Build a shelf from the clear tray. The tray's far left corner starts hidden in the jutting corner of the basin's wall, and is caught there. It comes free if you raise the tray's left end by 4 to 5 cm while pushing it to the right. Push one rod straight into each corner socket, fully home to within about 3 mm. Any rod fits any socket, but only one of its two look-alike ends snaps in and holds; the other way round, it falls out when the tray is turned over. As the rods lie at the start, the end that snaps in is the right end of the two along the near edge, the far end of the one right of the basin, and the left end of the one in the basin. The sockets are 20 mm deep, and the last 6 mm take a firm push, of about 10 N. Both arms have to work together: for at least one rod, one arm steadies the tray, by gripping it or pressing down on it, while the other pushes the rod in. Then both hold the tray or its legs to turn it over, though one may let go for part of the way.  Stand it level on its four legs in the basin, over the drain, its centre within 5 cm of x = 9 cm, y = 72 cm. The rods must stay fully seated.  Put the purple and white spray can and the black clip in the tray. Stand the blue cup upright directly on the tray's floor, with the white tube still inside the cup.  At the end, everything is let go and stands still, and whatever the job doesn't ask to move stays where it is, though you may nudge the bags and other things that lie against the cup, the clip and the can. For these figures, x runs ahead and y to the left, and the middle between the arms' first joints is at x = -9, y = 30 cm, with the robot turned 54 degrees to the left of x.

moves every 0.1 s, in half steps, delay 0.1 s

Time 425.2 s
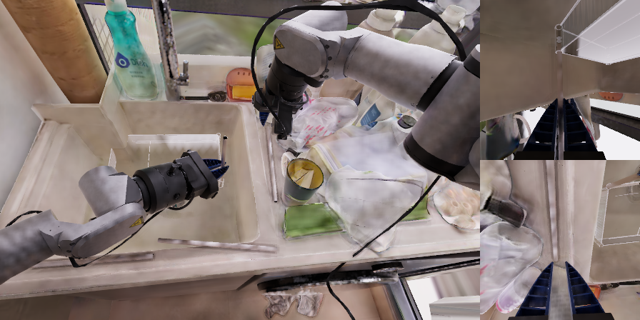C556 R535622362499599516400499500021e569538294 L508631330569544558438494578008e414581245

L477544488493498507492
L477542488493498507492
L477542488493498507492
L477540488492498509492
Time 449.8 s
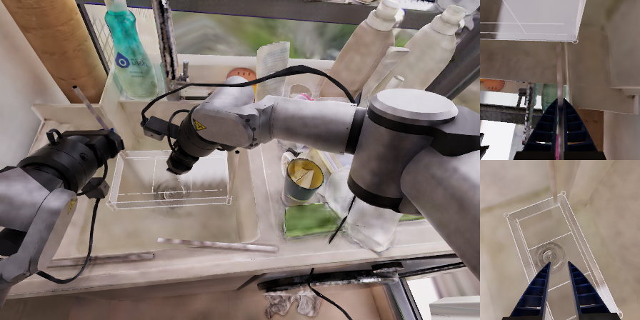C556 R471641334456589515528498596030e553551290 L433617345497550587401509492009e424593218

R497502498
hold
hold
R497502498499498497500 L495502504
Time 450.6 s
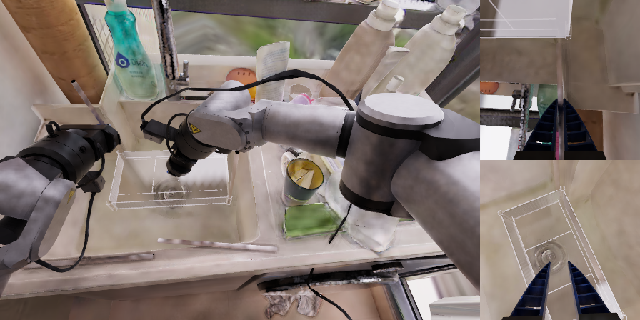C556 R470643333458590513528499596030e549552289 L431618347496550586400505492009e424592222

R496504500499500497500 L494504510
R497504498 L494502510
R497504498498500496500 L492504509499500502492
R498506499 L492502509
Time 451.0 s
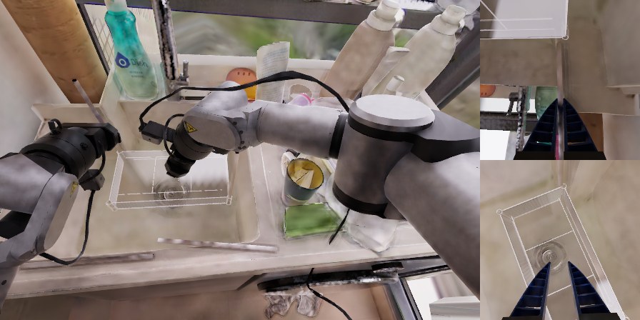C556 R470644333459590513528499596030e547553289 L430619349495551586401505491009e426593224

R496504500499500497500 L494502510500500504492e511504509
R497506498 L492506509e514504508
R497506498498500496500 L495504509499498502492
R497506498 L495506509
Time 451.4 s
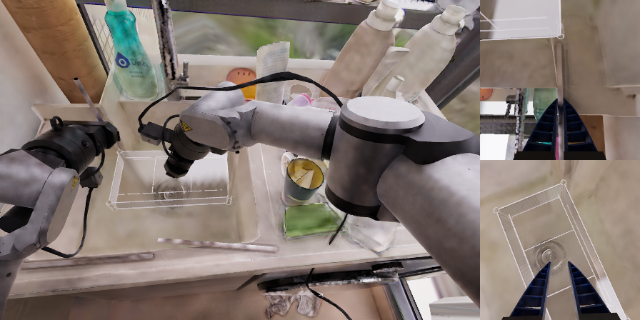C556 R470645333461591512528499596030e544553288 L428620350493552585400502491009e427593225

R496504500497500498500 L498508508
R497504498 L497510505
R498502499 L499510502
R497504498 L502510501
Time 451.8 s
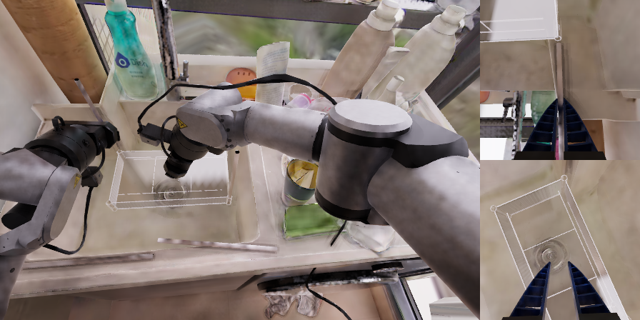C556 R470647333463592511528500596030e541553287 L427621352493552585400502490009e427593226

R498504499 L503512499
R497506498 L503510499
R497506498 L503506499
R498506496
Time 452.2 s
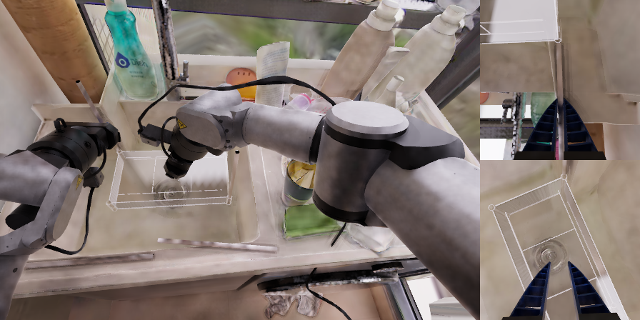C556 R470648333463592511528500596030e540554286 L427623352493552585400502490009e427593226

R498506496
R497506498
R497506498
R498504499
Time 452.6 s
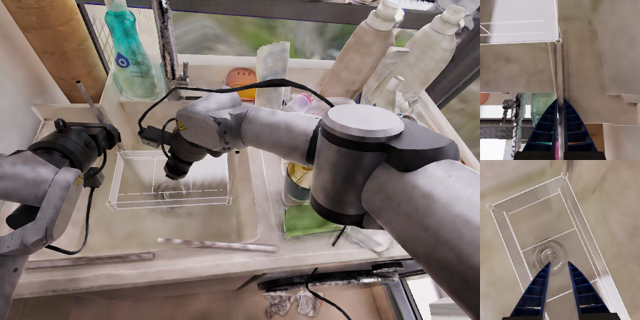C556 R470649333463592511528500596030e539555286 L428623352493552585400502490009e427593226

R499504497
R498504496
R498506496
R497506498 Le510504499
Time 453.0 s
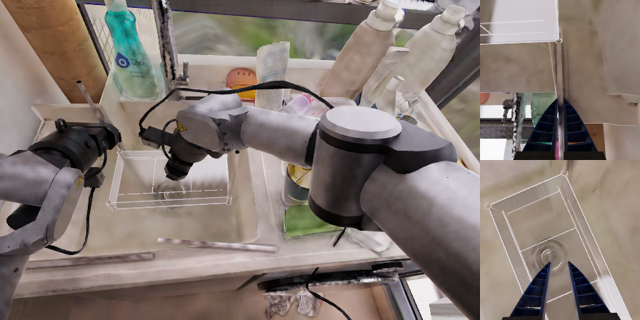C556 R470650333463592511528500596030e539555285 L428623352493552585400502490009e428593226

R497506498 Le510504499
R499506497
R500500500 L500500500
hold
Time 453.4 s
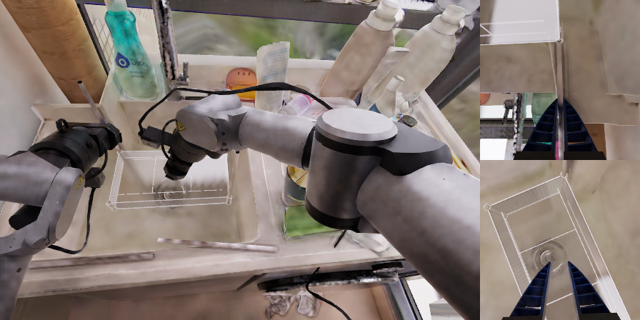C556 R469650334462592511528500596030e538555285 L428623352493552585400502491009e429594226

hold
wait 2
L494500499
L492502498499500502492
L492504498
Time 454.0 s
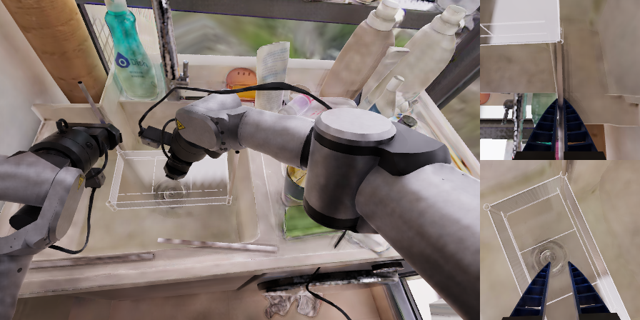C556 R469650334462592511528500596030e537555285 L428623352493552585400502491009e429594226

L497504498
L498506499
L498506499
L498506499
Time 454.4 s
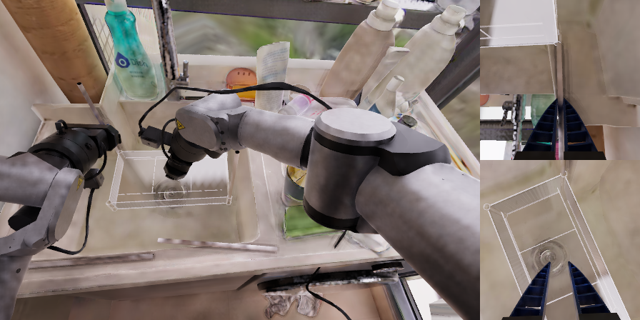C556 R469650334462592511528500596031e537555285 L427624352492552585400501490009e429594226

L500506500
L502506501
L501510498
L501514498
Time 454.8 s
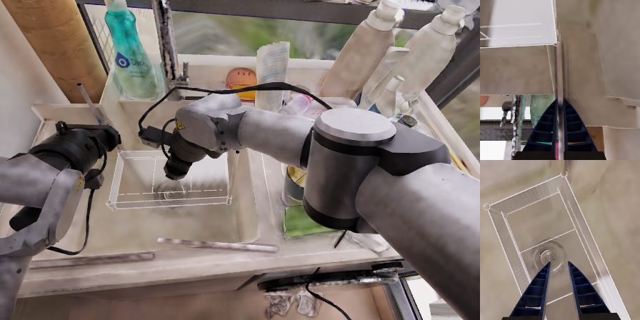C556 R469650334462592511528500596031e537555285 L427624352492552585400501490009e429594226

L500500500
L500500500500500500491
hold
hold
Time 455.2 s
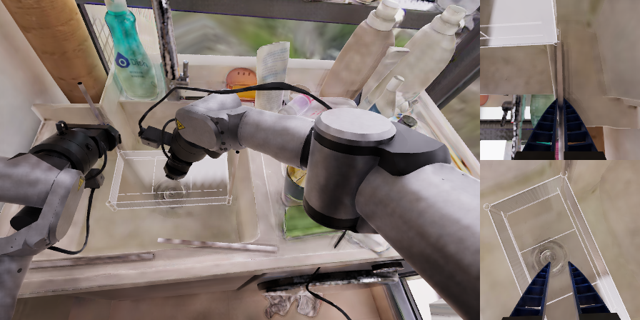C556 R469650334462592511528500596031e537555285 L427624352492551585400501490009e429594226

hold
hold
L501504498
L503506499496500500491
L504506498
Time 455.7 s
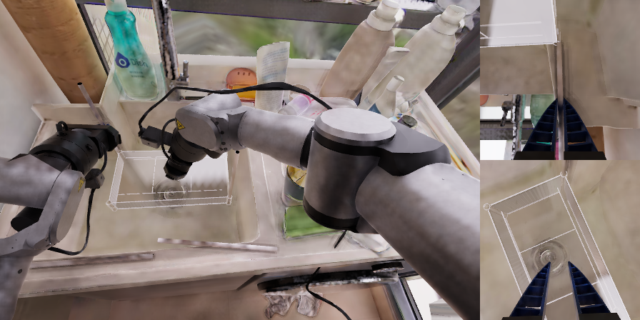C556 R469650334462592511528500596031e537555285 L427624352492552585400501490009e429594226

L507506497
L507506497
L508506498
L508506498
